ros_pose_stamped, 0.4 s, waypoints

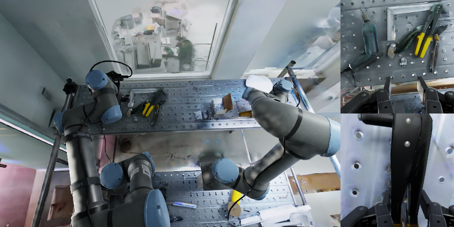R 398 -643 488, 0 0 -100, -99 -17 0, 45. L 366 241 750, 28 -3 -96, -9 -100 0, 42. Camera -117 -4 1531, 46 -2 -89, -4 -100 0
right_pose: {position: {x: 0.3981, y: -0.6432, z: 0.4884}, orientation: {x: 0.765, y: -0.644, z: 0.002, w: 0.001}}
right_gripper: {position: 0.0453}
left_pose: {position: {x: 0.3662, y: 0.2407, z: 0.7499}, orientation: {x: 0.989, y: -0.045, z: 0.141, w: 0.007}}
left_gripper: {position: 0.0418}

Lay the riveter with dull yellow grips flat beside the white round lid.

right_pose: {position: {x: 0.3976, y: -0.6429, z: 0.4688}, orientation: {x: 0.764, y: -0.645, z: 0.001, w: 0.002}}
right_gripper: {position: 0.0055}
left_pose: {position: {x: 0.3663, y: 0.2407, z: 0.7500}, orientation: {x: 0.989, y: -0.045, z: 0.142, w: 0.007}}
